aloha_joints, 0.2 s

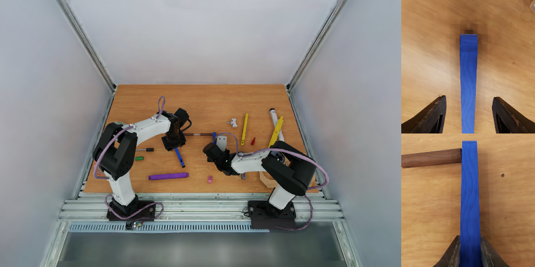R joints 53 99 37 8 30 45, 285 -72 25, 70 10 -70, 0 -99 -14, 14. L joints -31 108 72 -54 0 -56, 289 128 47, 1 0 -100, 41 -91 0, 43. Camera -107 4 858, 51 0 -86, 0 -100 0
[-0.549, 1.885, 1.265, -0.943, -0.005, -0.977, 0.47, 0.926, 1.723, 0.646, 0.134, 0.528, 0.791, 0.15]

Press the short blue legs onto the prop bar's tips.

[-0.549, 1.904, 1.209, -0.868, 0.000, -0.978, 0.47, 0.926, 1.723, 0.646, 0.133, 0.528, 0.791, 0.00]
